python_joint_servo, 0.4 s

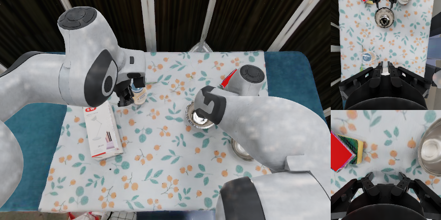R joints 28 29 -24 -126 23 151 24, 552 -224 24, 1 0 -100, -99 -14 -1, 81. L joints -9 -4 -2 -130 -9 129 31, 503 126 242, 1 -13 -99, -99 -14 0, 16. Camera 224 -1 843, 37 2 -93, 7 -100 1
right.servo_j([0.489, 0.502, -0.412, -2.197, 0.406, 2.637, 0.411])
right.gripper.move(0.081)
left.servo_j([-0.166, -0.064, -0.031, -2.271, -0.164, 2.244, 0.550])
left.gripper.move(0.016)

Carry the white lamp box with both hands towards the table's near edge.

right.servo_j([0.615, 0.275, -0.494, -2.272, 0.269, 2.484, 0.727])
right.gripper.move(0.080)
left.servo_j([-0.136, 0.007, 0.009, -2.242, -0.166, 2.243, 0.883])
left.gripper.move(0.026)
